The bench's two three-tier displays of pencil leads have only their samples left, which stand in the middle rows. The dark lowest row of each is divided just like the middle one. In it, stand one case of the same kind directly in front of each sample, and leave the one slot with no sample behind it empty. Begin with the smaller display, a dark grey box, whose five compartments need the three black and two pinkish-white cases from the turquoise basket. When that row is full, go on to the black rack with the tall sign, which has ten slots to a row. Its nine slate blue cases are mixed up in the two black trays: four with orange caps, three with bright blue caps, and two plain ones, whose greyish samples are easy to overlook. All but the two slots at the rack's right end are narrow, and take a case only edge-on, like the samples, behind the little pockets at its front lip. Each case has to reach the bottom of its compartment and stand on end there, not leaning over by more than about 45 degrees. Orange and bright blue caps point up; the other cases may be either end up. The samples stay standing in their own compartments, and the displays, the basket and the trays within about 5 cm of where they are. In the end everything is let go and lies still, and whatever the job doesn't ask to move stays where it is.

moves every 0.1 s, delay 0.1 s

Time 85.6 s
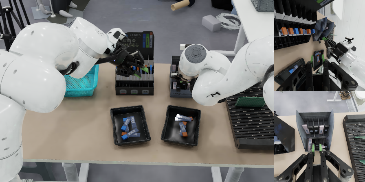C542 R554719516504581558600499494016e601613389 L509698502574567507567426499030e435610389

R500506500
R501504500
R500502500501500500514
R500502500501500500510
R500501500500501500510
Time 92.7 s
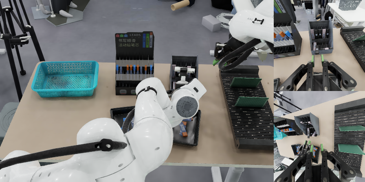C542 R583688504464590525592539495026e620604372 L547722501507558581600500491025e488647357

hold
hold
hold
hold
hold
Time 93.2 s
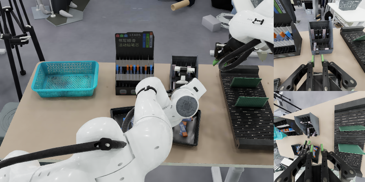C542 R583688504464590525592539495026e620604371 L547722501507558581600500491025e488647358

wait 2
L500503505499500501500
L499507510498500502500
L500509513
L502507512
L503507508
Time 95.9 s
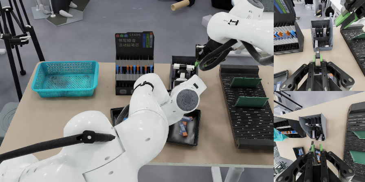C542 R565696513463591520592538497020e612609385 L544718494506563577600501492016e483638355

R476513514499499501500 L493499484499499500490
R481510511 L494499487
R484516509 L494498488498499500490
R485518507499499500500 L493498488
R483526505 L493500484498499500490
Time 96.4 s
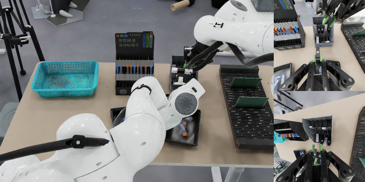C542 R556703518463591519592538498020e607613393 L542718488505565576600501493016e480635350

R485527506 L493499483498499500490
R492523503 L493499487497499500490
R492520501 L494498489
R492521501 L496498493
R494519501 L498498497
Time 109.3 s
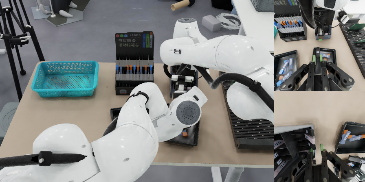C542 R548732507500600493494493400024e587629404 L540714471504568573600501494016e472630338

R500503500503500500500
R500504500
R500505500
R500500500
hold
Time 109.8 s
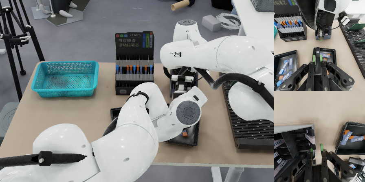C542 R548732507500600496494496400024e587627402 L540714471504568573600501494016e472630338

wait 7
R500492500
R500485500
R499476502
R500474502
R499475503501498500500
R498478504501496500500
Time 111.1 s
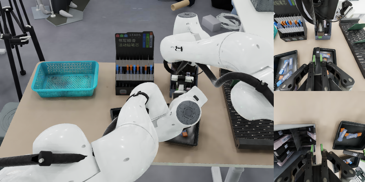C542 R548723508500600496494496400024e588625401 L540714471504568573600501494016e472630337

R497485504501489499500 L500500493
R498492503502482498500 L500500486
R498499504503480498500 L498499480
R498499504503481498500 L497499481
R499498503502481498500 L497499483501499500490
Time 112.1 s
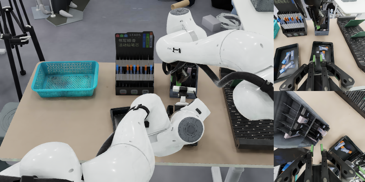C542 R545718511506600506554502416024e588624400 L540714457504566575600500494016e468631327

R497497504503480498500 L498499493
R498497503503480498500 L498499497
R498498503502480499500
R498498504503481499500
R498498504503481499500
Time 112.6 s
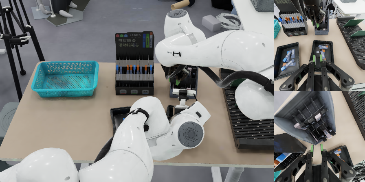C542 R543717513506599512580502441024e589623399 L540714455504566575600500494016e467631324

R497498502503480498500
R498498503503480498500
R498497504503480499500
R498498503503480499500
R498499503503481499500
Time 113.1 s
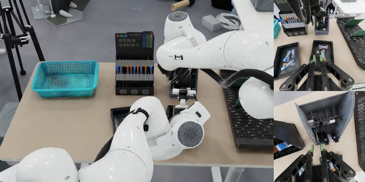C542 R542717514504598519596501474024e591622398 L540714454504566575600501494016e467631324

R497504504502485499500
R497507506501488499500
R498513508501494499500
R499515507
R499511504
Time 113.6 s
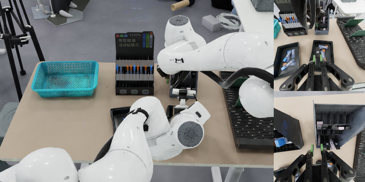C542 R541721517502598522600499494024e591623400 L540714454504566575600501494016e466631324

R500507504
R500506503
R500508504
R499506503
R499503503
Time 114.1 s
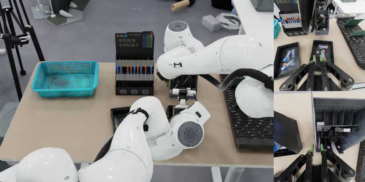C542 R541726518502598522600499494024e590625402 L540714454504566575600501494016e466631324

R499504503
R499506504
R499506503
R499502502
hold
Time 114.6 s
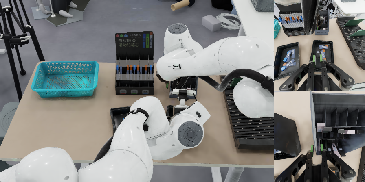C542 R541729519502598522600499493024e589626403 L540714454504566575600501494016e466631324

R499498501
R499498501
R499498501
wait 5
R499502501500501501500
R498504503500503501500
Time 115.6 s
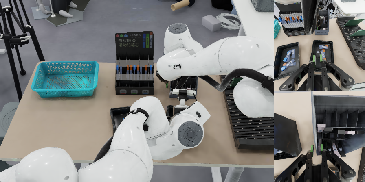C542 R541729519502597522600500494024e589627403 L540714454504566575600501494016e466631324

R498505504500503500500
R497505504500503499500
R498503502
R500502501
R501502502
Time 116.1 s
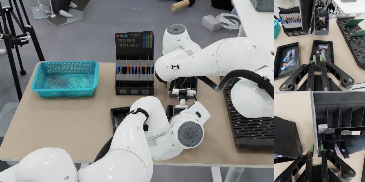C542 R539731520502598522599500490024e588628404 L540714454504566575600501494016e466631324

R501502502
R500503502
R500502501
R500503501
R500502501
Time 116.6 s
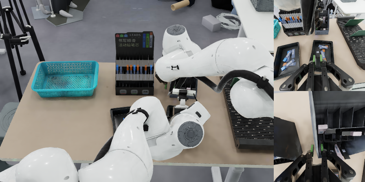C542 R540732520502598522599500490024e588629405 L540714454504566575600501494016e466631324

R500502501
R501501501
R501501501
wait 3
R499501501
R499501501
R498501500
R498500500
R497500500
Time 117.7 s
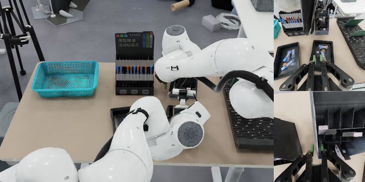C542 R539732521502597522599500489024e588629405 L540714454504566575600501494016e466631324

R497500500
R498501499
R498501499
R498501499
R497501499
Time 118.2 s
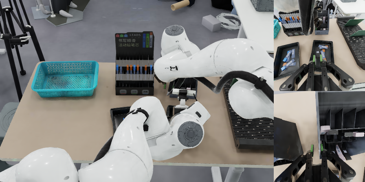C542 R538732521502597522599500489024e587629405 L540714454504566575600501494016e466631324

R498501499
hold
hold
hold
R500500500
hold
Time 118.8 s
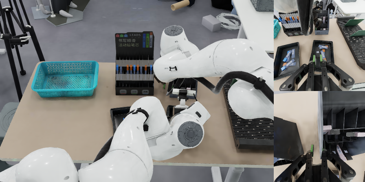C542 R538732521503597522599500489024e587630405 L540714454504566575600501494016e466631324

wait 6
R500498500
R500495499
R502495499
R504494499
R506496499
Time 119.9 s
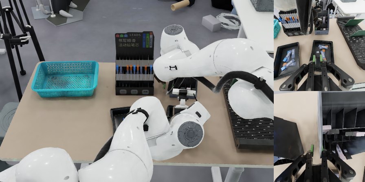C542 R538732521503598522599500489024e587630405 L540714454504566575600501494016e466631324

R506497499
R503497500
R501497500
R500497500
R500498500
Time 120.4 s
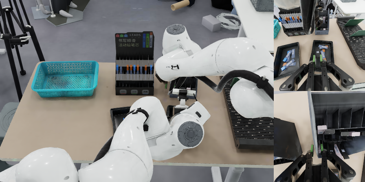C542 R540731520503598522599500489024e588629405 L540714454504566575600501494016e466631324

R501498500
R501497500
R501498500
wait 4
R500502501
R499504501
R499506501
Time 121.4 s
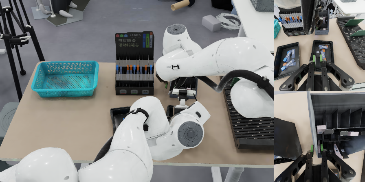C542 R540731520502598522599500489024e588628405 L540714454504566575600501494016e466631324

R499506500
R500506500
R500506500
R500508500
R500506500
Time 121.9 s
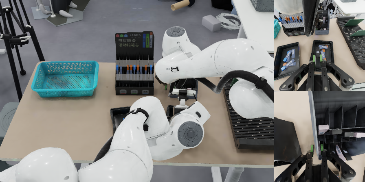C542 R540734520503598522599500490024e588629405 L540714454504566575600501494016e466631324

R499502500
R498501500
R497500500
R497500501
R498500501
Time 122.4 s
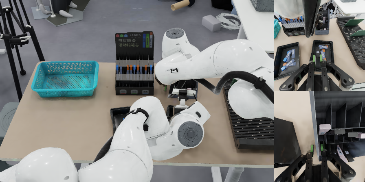C542 R540735520503597522599500490024e587630406 L540714454504566575600501494016e466631324

hold
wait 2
R497500500
R496500500
R496498500
R497496500
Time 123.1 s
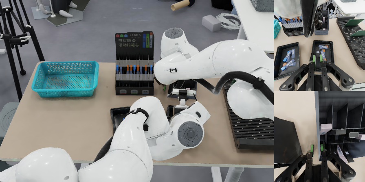C542 R538735521503598522599500489024e587630406 L540714454504566575600501494016e466631324

R497493500
R497493500
R498495499
R499498499
hold
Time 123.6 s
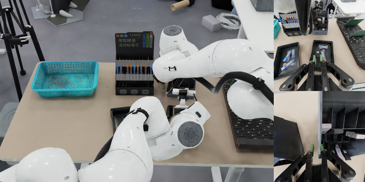C542 R537733521503598522599500489024e587630406 L540714454504566575600501494016e466631324

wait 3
R500502499501501500500
R500504500501502500500
R500506500501502500500
R500506501500503500500
R501504501
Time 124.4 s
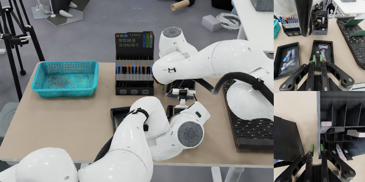C542 R537734520503597522599500487024e586630405 L540714454504566575600501494016e466631324

R502502502
R502494501
R501488500
R501483499
R501484498
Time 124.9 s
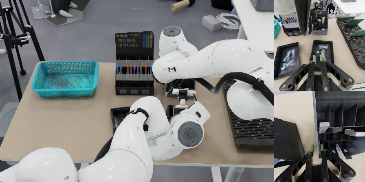C542 R537732521503597522599500485024e587630405 L540714454504566575600501494016e466631324

R501479496
R501473493
R505468491500501500500
R508471492500503500500
R513479497499510503500 L490499503496499500490
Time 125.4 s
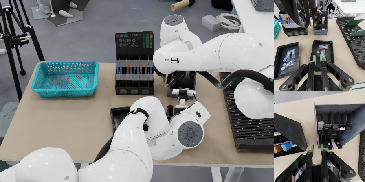C542 R537719518503597522599501484024e589624401 L540714454504566575600501494016e466630325

R515484500498516505500 L480498506492498500490
R516489502497516506500 L470495509490498499490
R514490502498514505500 L467494510491498499490
R510492501498512504500 L471496507494499500490
R512492502498512504500 L472496508494499500490
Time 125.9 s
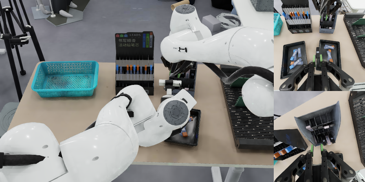C542 R544711518500598519591508460024e593621399 L528712458502575566600499498016e459621332

R513491502498513505500 L470496511494498500490
R512491503499511504500 L471497512493499500490
R512491503498512504500 L474499515493499500490
R513491504498515505500 L475500518492498500490
R512493505498511504500 L481500515494499500490
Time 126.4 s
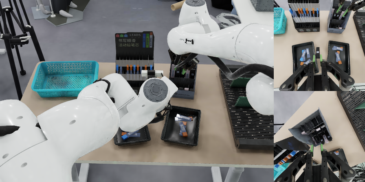C542 R549707519496599517580513441024e595620398 L515711464501581558600498501016e452613339

R512493506498512504500 L485500518493499499490
R512492507498516506500 L483503520492498500490
R518491513498518507500 L478503526490498500490
R517491513498518507500 L482503525490498499490
R514492513497518506500 L485503520490498500490
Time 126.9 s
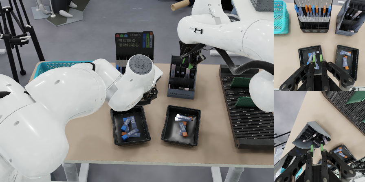C542 R558702523490598515556518419024e598620400 L502713475500590544600498506016e445608356

R514493514497518506500 L486502519491498500490
R516493515497518506500 L487502518490498500490
R516492515498518506500 L487503516490498500490
R513492513498518506500 L491506512490498500490
R512493512498516506500 L494508508491498499490
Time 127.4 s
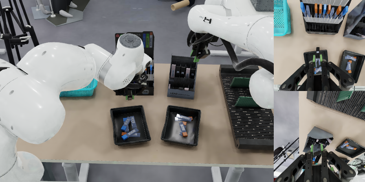C542 R565698530484598515523518405024e600621403 L494714484498596527599499510016e441607371

R508496508498510504500 L496508505494499500490
R506499508499509504475 L498507503495499500490
R505501508499511504475 L499508500494499499490
R507502509499511504478 L498510501494499500490
R505501506499507502487 L499506502496499500490
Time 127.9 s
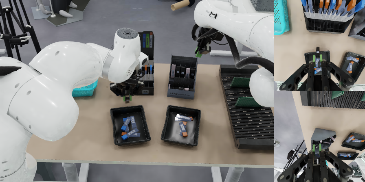C542 R569697534479597516501516401008e601623405 L491718486498599516599499513016e447609374

R501502505499506502500 L501504501496499500490
R500505505499508503500 L500505500495499499490
R501507506499509503500 L498507501495499499490
R501506506499509503500 L499507501495499500490
R500503503500505502500 L501505500
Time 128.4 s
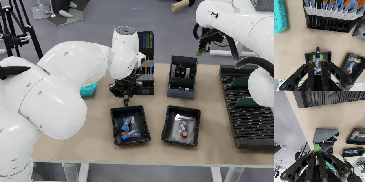C542 R570699537477596517485514402000e601624407 L490721486499600508599500516016e450612377

R501501502 L501502501
hold
hold
hold
hold
L501503500
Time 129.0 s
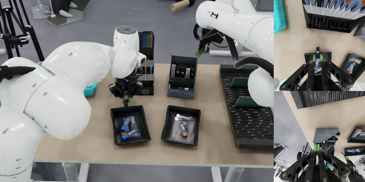C542 R570699537476596518483514403000e601624407 L491722486498600506599501516016e452613378

L501506501
L500509502
L500509502
L500507501
L501505501
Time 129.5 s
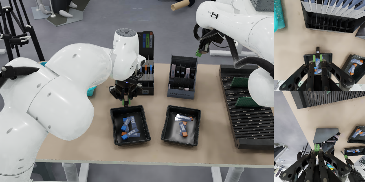C542 R570699537476595518483514403000e601624407 L491725486498600506599501516016e453614378

L500503501500500500514
L500503501500500500511
L500503501500500500511
hold
hold
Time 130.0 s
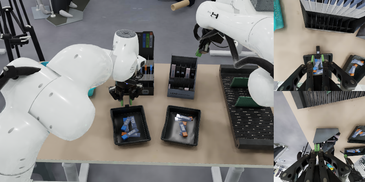C542 R570699537476595518483514403000e601624407 L491726486499600506599500516027e454614378

hold
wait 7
L500499500
hold
L500490499
L500480499
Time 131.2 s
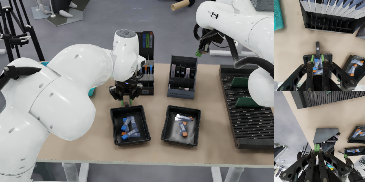C542 R570699537476595518483514403000e601624407 L491726487499600506599500516027e454614378

L507474502501502500500
L513475505502503501500
L523483510502503501500
L529487513502504501500
L528491514502504501500
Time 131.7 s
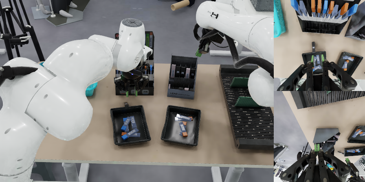C542 R570699537476595518483514403000e601624407 L498715489499600509599500511027e453614378

L527492514502504501500
L529491514502504501500
L527492514502503500500
L527497516502504501500e513514513
L527499519502505500500
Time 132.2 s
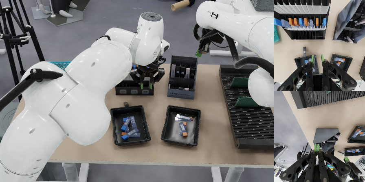C542 R570699537476595518483514403000e601624407 L513711497499599513600501504027e463621382

L520499516502503501500
L521502515502504501500
L525504516503505500500
L527506522504506500500
L524507522503506501500
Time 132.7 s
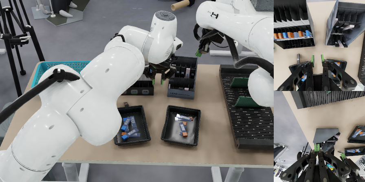C542 R570699537476595518483514403000e601624407 L525713505499598518600502495027e469629389

L523504518503506501500
L521503517503506501500
L517506515503505500500
L514509513502504500500
L508512512
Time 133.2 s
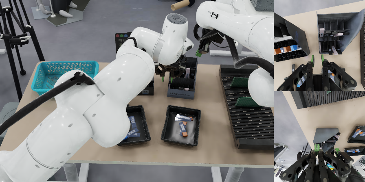C542 R570699537476595518483514403000e601624407 L535717514500597523599504485027e474640396

L505513509
L502508505
L502505504
L502504504
L501507505
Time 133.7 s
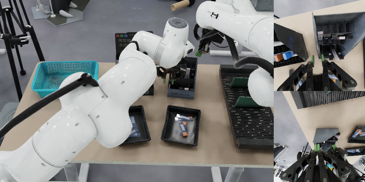C542 R570699537476595518483514403000e601624407 L536723517500597523599504484027e475645399

L501505504
L502503503
L502503502
L502505503
L501504503
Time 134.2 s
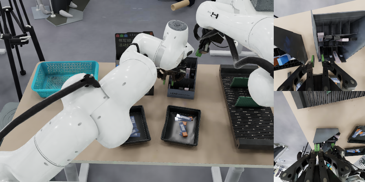C542 R570699537476595518483514403000e601624407 L536726519500597523599504484027e475647401

L501500502
L501498501
L501498501
L501498500
hold
